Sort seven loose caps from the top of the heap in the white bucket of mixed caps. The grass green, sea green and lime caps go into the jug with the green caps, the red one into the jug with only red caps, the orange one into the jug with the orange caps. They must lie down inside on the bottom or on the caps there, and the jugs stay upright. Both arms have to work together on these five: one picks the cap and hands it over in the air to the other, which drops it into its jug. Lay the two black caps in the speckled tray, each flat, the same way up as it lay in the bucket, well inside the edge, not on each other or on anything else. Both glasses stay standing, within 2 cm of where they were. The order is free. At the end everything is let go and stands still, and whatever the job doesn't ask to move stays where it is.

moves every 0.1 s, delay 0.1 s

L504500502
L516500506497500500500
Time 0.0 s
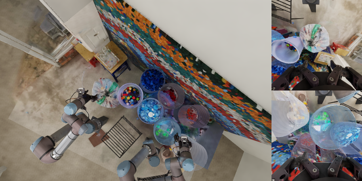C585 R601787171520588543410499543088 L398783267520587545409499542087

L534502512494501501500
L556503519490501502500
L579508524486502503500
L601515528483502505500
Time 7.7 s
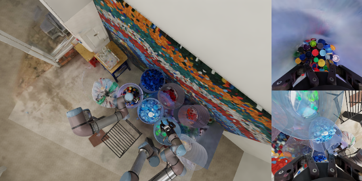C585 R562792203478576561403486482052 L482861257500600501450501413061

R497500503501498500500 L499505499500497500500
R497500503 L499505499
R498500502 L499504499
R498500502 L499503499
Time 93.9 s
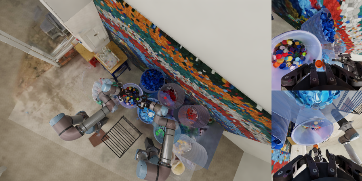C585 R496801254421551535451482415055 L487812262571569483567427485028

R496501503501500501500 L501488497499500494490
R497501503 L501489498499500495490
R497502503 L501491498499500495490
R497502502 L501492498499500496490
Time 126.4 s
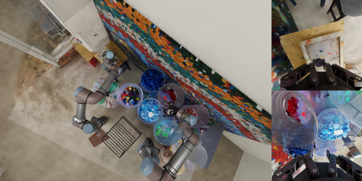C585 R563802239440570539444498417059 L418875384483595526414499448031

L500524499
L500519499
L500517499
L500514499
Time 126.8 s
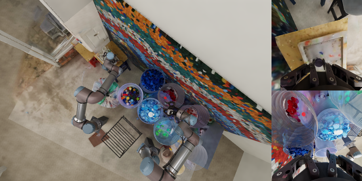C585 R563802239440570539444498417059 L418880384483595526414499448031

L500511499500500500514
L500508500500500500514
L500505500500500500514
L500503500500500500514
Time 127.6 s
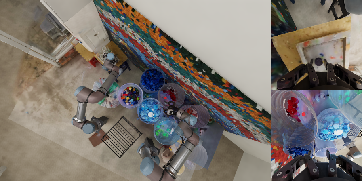C585 R563802239440570539444498417059 L418883384483595526414499448045

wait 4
L500494500
L500489500
L500483500500500500506
L501477500500500499506
L501472501501500499506
L501472501501500499506
L501471501
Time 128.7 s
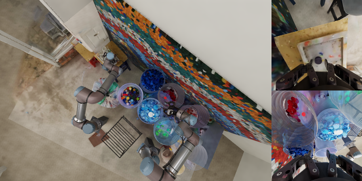C585 R563802239440570539444498417059 L418880384483595526414499448050

L500471501
L500471501
L500472501
L500477501
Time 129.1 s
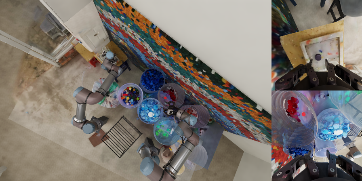C585 R563802239440570539444498417059 L418874384484595526414500448051

L500483501
L500489501
L500492501
L500494501
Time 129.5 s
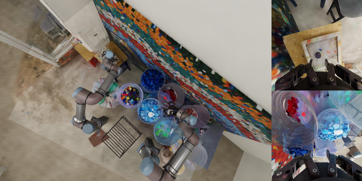C585 R563802239440570539444498417059 L418870384484595526414500448051

L500495501
L500497501
hold
hold
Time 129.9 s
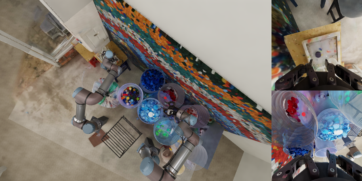C585 R563802239440570539444498417059 L418869384484595527414500448051

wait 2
L514493490499501500500
L549469464497504498500
L595437421494508495500
L588442425494508495500
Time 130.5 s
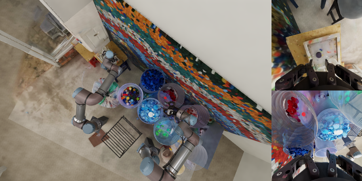C585 R563802239440570539444498417059 L422866381485595526414500449051

L569454439495506496500
L589435403492509495500
L569449421494507496500
L596420366490511495500
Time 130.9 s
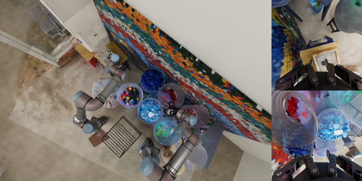C585 R563802239440570539444498417059 L443851363490597522411502455051

L575436389492509496500
L555452413494506497500
L561436372491509497500
L545451398492507498500
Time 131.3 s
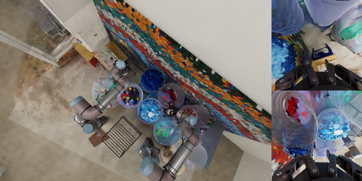C585 R563802239440570539444498417059 L462835338496598517408502461051

L550432349489510497500
L535448380491508498500
L524462408493506499500
L518456388492507499500
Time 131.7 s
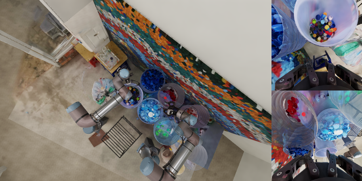C585 R563802239440570539444498417059 L473823311499599510406502467051

L512455377491508500500
L508462396492507500500
L503469410493506500500
L500481441495504500500
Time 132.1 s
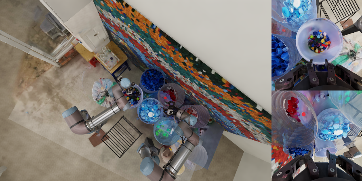C585 R563802239440570539444498417059 L477812285500600504404501473051

L499489464497502500500
L499495480
L499498490
L499500495
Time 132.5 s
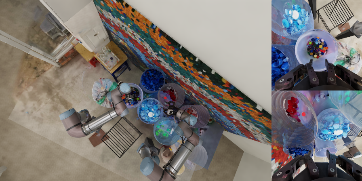C585 R563802239440570539444498417059 L477807272500600500403500475051

L499501497
L500501499
L500501500
hold
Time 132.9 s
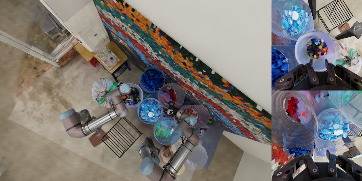C585 R563802239440570539444498417059 L477807271500600500403500476051

hold
R498500501 L502506499500498500486
R496500501501499501500 L503512497500495500486
R494500502 L504517495500492500486
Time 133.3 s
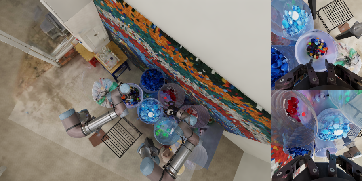C585 R563802239440570539444498417059 L477807270500600500403500475051

R492500502501498501500 L505521494500490500490
R491501502501497501500 L506522493500489500494
R491501502501497501500 L506522493500488500500
R491502502501497501500 L506522493500488500500
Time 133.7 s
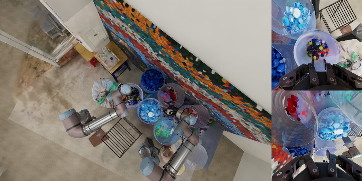C585 R562802240439569539445498416059 L478812269500600500405500468036

R491501503 L506522493500487500500
R491500503501498501500 L506523493500487500500
R491500503 L506523493500486500500
R491500503501497501500 L506524493500486500500
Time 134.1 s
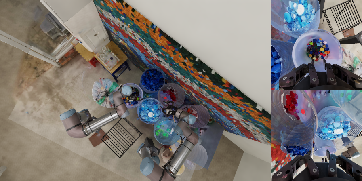C585 R560802240438568538447499415059 L479816268500600500409500459036

R491500503 L506523493500486500500
R491501503501497501500 L506523493500486500500
R491500503 L506523493500486500500
R491500503501497501500 L506523493500485500500
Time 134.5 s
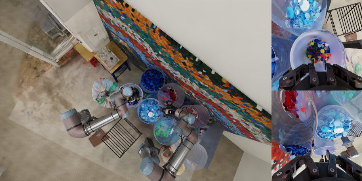C585 R558802241437568537449499414059 L481822266500600500415500448036

R491500503 L506523493500485500500
R491500503 L506523493500485500500
R491500503501498501500 L506523493500485500500
R491500503 L506523493500485500500
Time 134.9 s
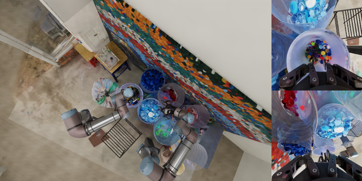C585 R556802241435567537450499413059 L482828264500600500422500437036

R491500503501497501500 L506523493500485500500
R491500503501497501500 L507523493500484498500
R491500503501497501500 L507523493500484497500
R491500502501497501500 L507523493499484495500
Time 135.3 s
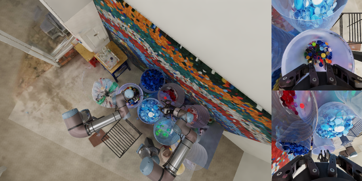C585 R554802242434566536452500412059 L484833262500600500431500428036

R491500502 L507523493499485495500
R491500502 L507523493498485494500
R491500503501498501500 L507523493498485493500
R491500503 L507523493498485492500
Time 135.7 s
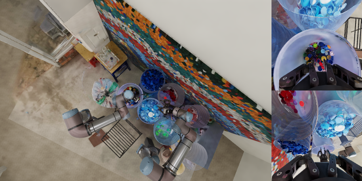C585 R552802243433566535454500411059 L485839260504600499441502420036

R491500503501497501500 L507523494498485491500
R491500503501497501500 L506522494497485491500
R491500503501497501500 L506521494497485491500
R491500503501497501500 L506521494497485490500
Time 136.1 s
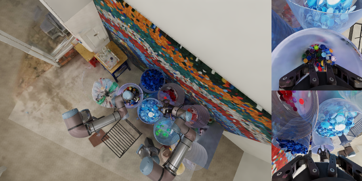C585 R550802243432565534455501411059 L487844259510599498450504414036

R491500503 L507521494496485490500
R492500503 L507521494496486491500
R492500503501498501500 L507520495496487491500
R493500502 L506519495496489492500
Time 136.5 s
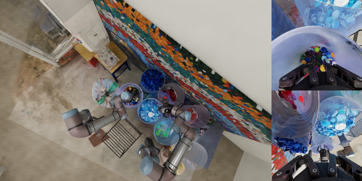C585 R548802244431564533457501410059 L489850257519598497463505407036

R493500502501498500500 L505518496497490493500
R493500502 L505516496497491494500
R494500502501498500500 L504514497497492495500
R495500502 L504513498498493495500
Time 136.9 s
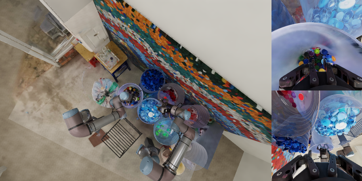C585 R546802244431564533458502409059 L490854256526597496471504404036

R496500502 L503512498498494496500
R496500502 L503511499498494496500
R496500502501499501500 L503510499498495497500
R496500502 L503509499498495497500
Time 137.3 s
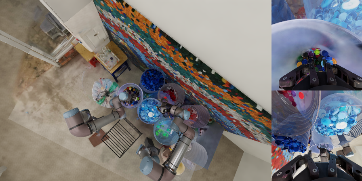C585 R545802245430564533459502409059 L491857255529596496476503403036

R496500501 L503508499498496497500
R497500501 L503507499498496498500
R497501501 L502507500499497498500
R497501501500499500500 L502506500499497498500
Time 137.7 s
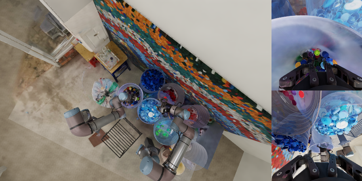C585 R545802245430563533460503409059 L492859255532595495480502402036

R497501501 L502506500499497498500
R497501500 L502505500499498498500
R498501500 L501505500
R498500500 L501505500499498499500
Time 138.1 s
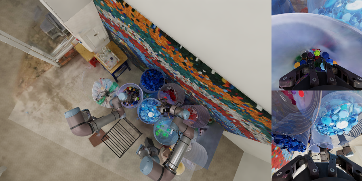C585 R544802245430563532460503408059 L492860255533594495482501402036

L501504500
L501504500499498499500
R499500501500499500500 L501504500
R499500501 L501504500499498498500
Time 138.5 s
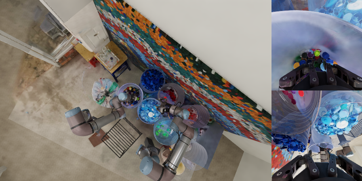C585 R543802245430563532460503408059 L492861254534594495484501401036

L501504500
R499500500 L501504500499498498500
R499500500 L502504500
L501504500
